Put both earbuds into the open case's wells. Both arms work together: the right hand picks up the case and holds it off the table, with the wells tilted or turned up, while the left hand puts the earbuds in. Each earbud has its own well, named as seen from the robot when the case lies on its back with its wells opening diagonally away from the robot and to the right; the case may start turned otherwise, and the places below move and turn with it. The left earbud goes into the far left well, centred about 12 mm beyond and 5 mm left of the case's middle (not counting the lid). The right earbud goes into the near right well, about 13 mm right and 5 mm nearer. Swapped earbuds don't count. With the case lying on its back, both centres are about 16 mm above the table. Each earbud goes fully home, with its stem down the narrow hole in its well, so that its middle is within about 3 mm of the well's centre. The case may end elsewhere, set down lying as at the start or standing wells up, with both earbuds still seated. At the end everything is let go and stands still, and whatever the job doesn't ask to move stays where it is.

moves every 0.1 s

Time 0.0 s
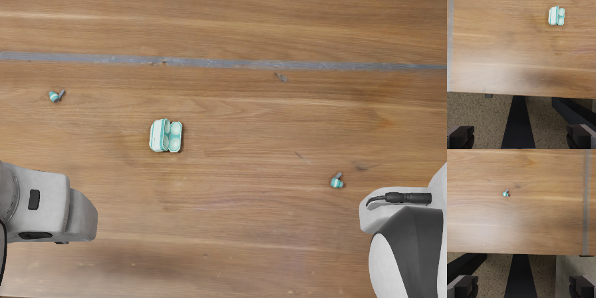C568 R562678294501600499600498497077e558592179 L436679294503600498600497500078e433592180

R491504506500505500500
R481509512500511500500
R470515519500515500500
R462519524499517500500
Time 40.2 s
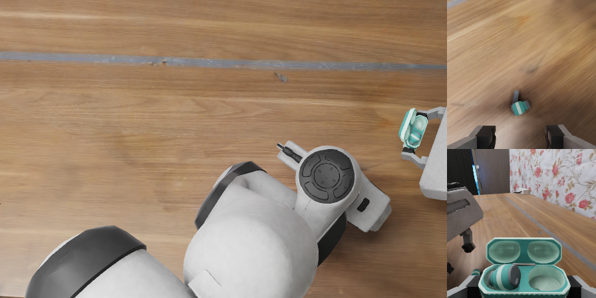C568 R576725348420545539543499590060e594609258 L546742331522594526578499437042e483617256

L503503502
L503501503
L503499503
L502499502
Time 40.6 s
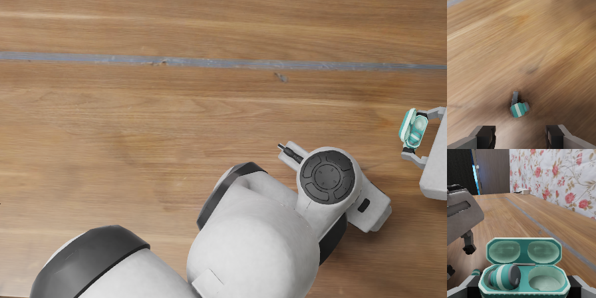C568 R576725348420545539543499590060e594609258 L546742331522594526578499437042e484618257

hold
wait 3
L501505501
L502509503499498501500
L503514505
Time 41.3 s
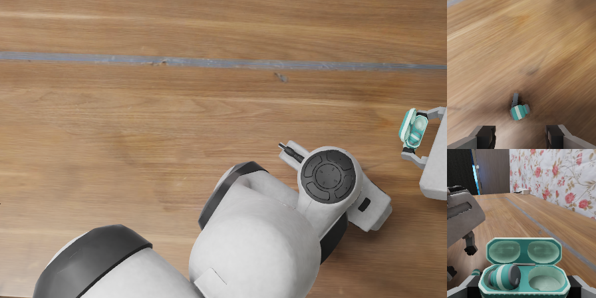C568 R576725348420545539543499590060e594609258 L547743332522594527578500437042e485619257

L504516506
L505516505499497500500
L504514505499497499500
L504512504499497499500
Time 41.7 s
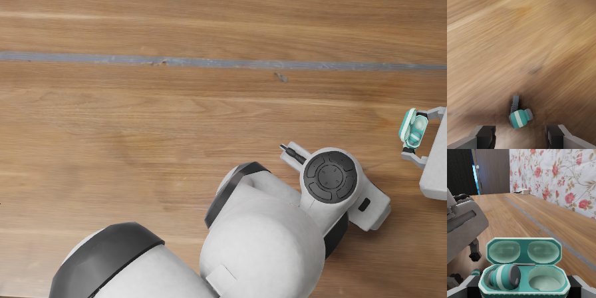C568 R576725348420545539543499590060e594609258 L547748333521594526578501437042e487623258

L504510504499497499500
L504508504499497499500
L503507504500497499500
L502506503500497499500
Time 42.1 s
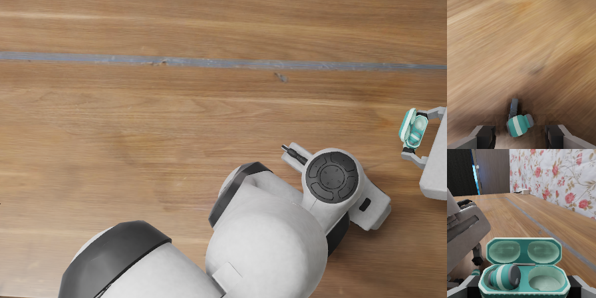C568 R576725348420545539543499590060e594609258 L548750334520594526578501438042e488625259

L502504503500497499500
L502502502
L502501501
hold
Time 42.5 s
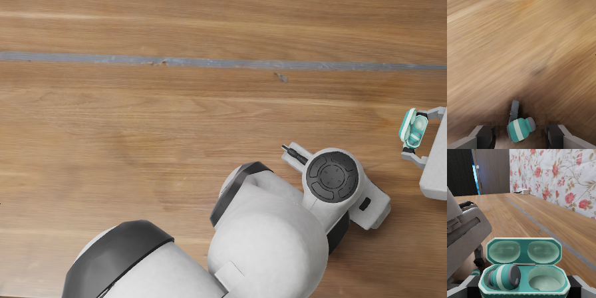C568 R576725348420545539543499590060e594609258 L548751334520594527578501438042e488626260

hold
hold
hold
hold
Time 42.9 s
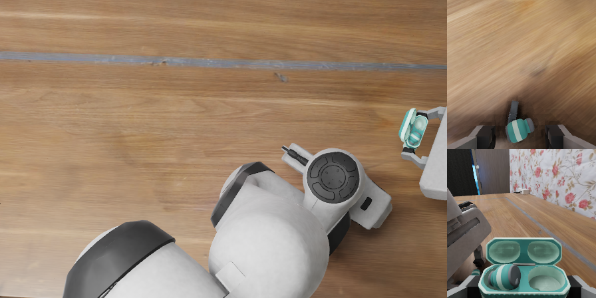C568 R576725348420545539543499590060e594609258 L549751334520594527579500439042e488626260

hold
L500500500500500499495
L500500500500500499495
L500500500499500500495
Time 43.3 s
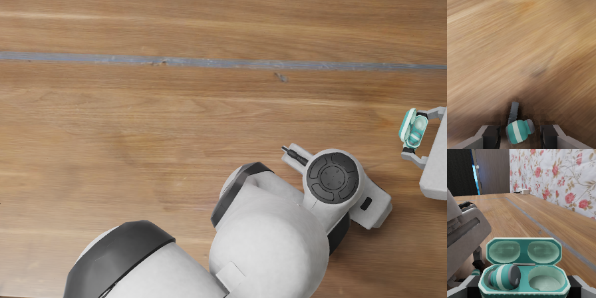C568 R576725348420545539543499590060e594609258 L549751334521594527580500440034e488626260

L500500500499500500495
L500500500499500500495
L500500500499500500495
L500500500499500500495
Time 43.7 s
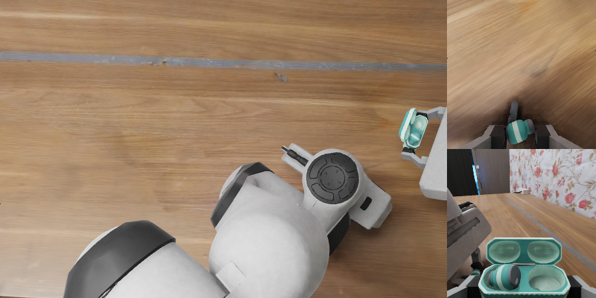C568 R576725348420545539543499590060e594609258 L549751334521594527580500440022e488626260

L500500499499501500495
L500500499499501500495
L500500499499501500495
L500500500499501500508
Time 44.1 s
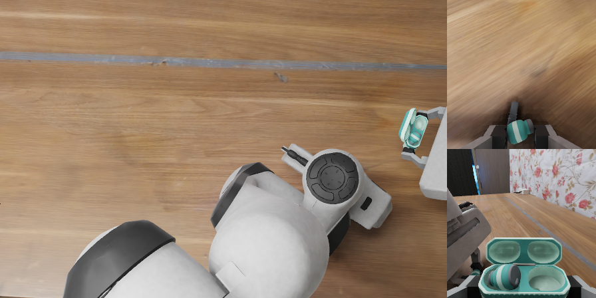C568 R576725348420545539543499590060e594609258 L549751334521594527580500440021e488626260

L499496500496497499500
L499493499492493499500
L498483499487488498500
L496474499483484497500
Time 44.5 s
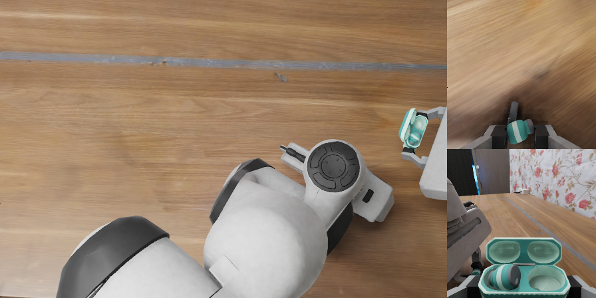C568 R576725348420545539543499590060e594609258 L549750335520596521584494446022e486625261

L494463500481482496500
L492455500480481496500
L490451500479480496500
L489450499479480496500
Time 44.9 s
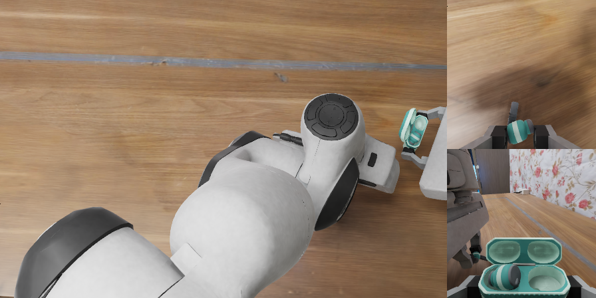C568 R576725348420545539543499590060e594609258 L547739336521598505592482464022e480619261

L489452499479479497500
L489453500480479497500
L489455501480479497500
L490455502480479497500
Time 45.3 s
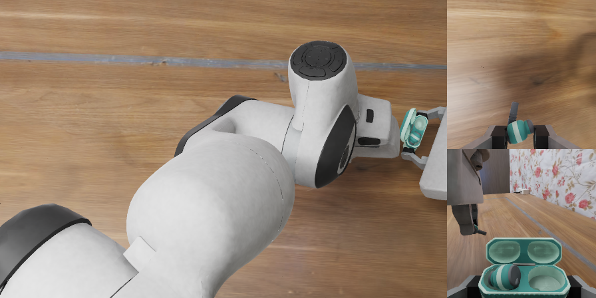C568 R576725348420545539543499590060e594609258 L545726338525596490596473488022e474614261

L492456504479480497500
L495456505479480498500
L500457507479479498500
L505458509479479498500
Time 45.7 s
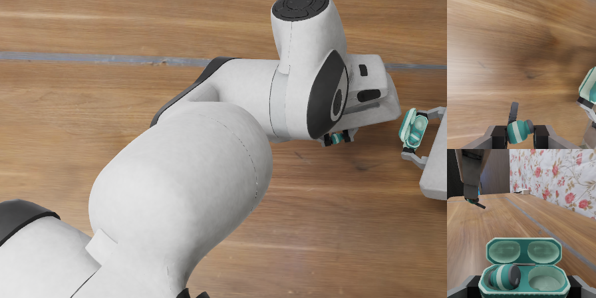C568 R576725348420545539543499590060e594609258 L544713341532592476595470512022e470612263

L513462511479479498500
L519466513479479498500
L528476515479479498500
L534485516478480499500
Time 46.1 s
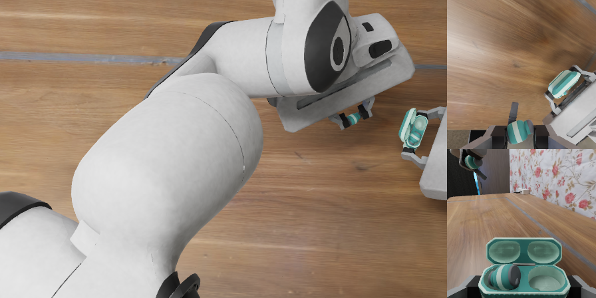C568 R576725348420545539543499590060e594609258 L549700343541584466589471536022e469614266

L540495517478480499500
L542501517478480499500
L544507517478480499500
L544509517478480499500
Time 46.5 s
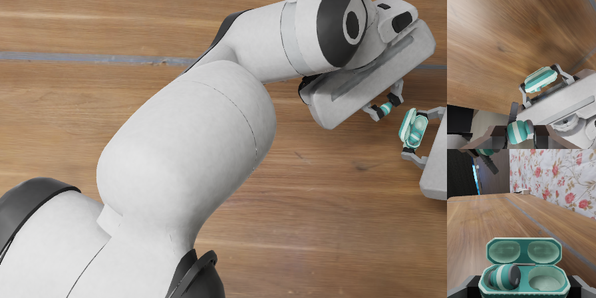C568 R576725348420545539543499590060e594609258 L562699346551575458579478558022e472624272

L542513516478480499500
L539515515478480499500
L527513511483486499500
L523513509484486499500
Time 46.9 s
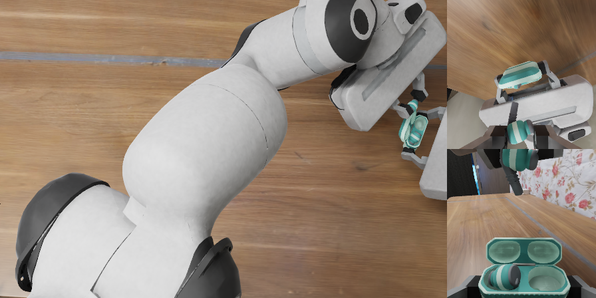C568 R576725348420545539543499590060e594609258 L573702349561565455566489574022e475636277

L520512508484487500500
L517510506486488500500
L515512505485488500500
L513513503486488500500
